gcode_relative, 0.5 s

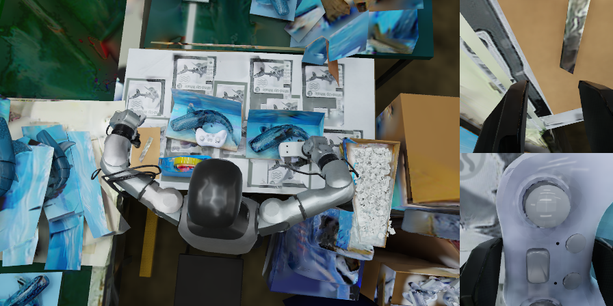R 230 -243 51, -5 17 -98, 100 6 -4, 52. L 206 345 78, -20 4 -98, -28 -96 2, 31. Camera 15 -24 1111, 19 2 -98, 11 -99 0

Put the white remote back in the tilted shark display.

T1 G91 G1 X1.8 Y0.0 Z-1.0 A0.0 B-0.4 C0.2 S65.8
T2 G91 G1 X0.6 Y57.3 Z29.0 A0.3 B-0.3 C-0.1 S31.8
